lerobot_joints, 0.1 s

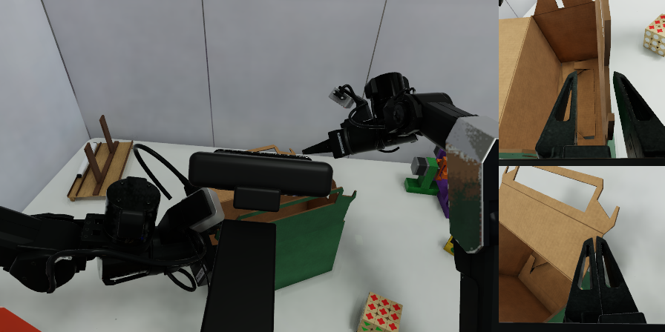R joints 16 119 -111 41 51 -16, 403 -91 191, 17 85 -49, 81 -41 -42, 0. L joints -71 76 -38 -22 14 13, 164 22 193, 53 -78 -33, -85 -48 -24, 29. Camera -154 -37 593, 77 10 -63, 13 -99 0
{"right_j1.pos": 15.9, "right_j2.pos": 119.4, "right_j3.pos": -110.8, "right_j4.pos": 41.0, "right_j5.pos": 51.4, "right_j6.pos": -15.8, "right_grip.pos": 0, "left_j1.pos": -70.8, "left_j2.pos": 75.9, "left_j3.pos": -37.7, "left_j4.pos": -22.3, "left_j5.pos": 13.9, "left_j6.pos": 13.0, "left_grip.pos": 31}

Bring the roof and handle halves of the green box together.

{"right_j1.pos": 11.3, "right_j2.pos": 113.5, "right_j3.pos": -102.5, "right_j4.pos": 38.9, "right_j5.pos": 54.3, "right_j6.pos": -23.2, "right_grip.pos": 0, "left_j1.pos": -72.5, "left_j2.pos": 75.3, "left_j3.pos": -36.3, "left_j4.pos": -22.8, "left_j5.pos": 20.2, "left_j6.pos": 16.9, "left_grip.pos": 32}
